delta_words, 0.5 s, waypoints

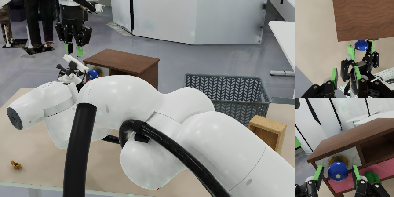R -189 470 1070, 48 -1 88, 80 41 -44, 55. L -243 385 1073, -3 100 -5, 87 0 -49, 34. Camera 671, 0 46 89, 100 0 0

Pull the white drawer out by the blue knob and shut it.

R left 1 near 1 tipaway 0 close 52 L right 0 tipaway 0 close 1
